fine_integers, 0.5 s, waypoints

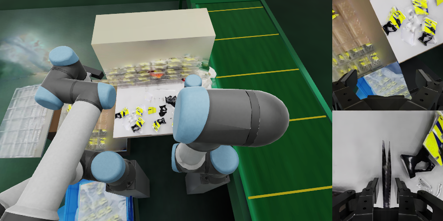R 315 -140 24, 0 -1 -100, 0 100 -1, 24. L 277 303 242, -1 0 -100, -43 -90 0, 85. Camera -157 4 924, 48 -2 -88, -7 -100 -1
31494,-14041,2416,75,-31399,82,2436,27691,30322,24181,30617,-6859,-74,8450

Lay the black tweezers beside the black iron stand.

31567,-14073,10645,55,-31442,91,2448,27684,30321,24167,30625,-6845,-71,8418
